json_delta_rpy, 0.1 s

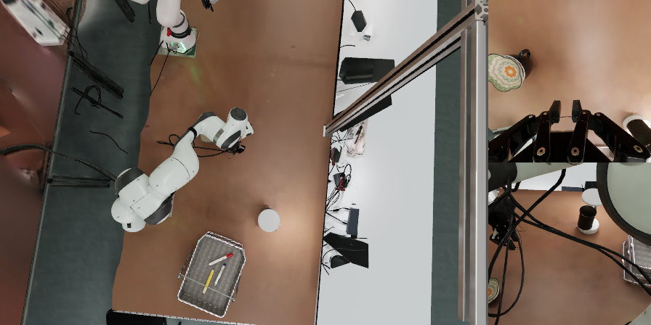R 405 317 189, -8 -24 -97, 97 -25 -1, 20. Camera 498 129 1531, -1 10 -100, 99 11 0

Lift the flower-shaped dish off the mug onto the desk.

{"arm": {"position": {"x": -4.0, "y": 6.9, "z": -0.2}, "rotation": {"roll": 1.3, "pitch": 1.7, "yaw": 3.6}, "grip": 0.30}}
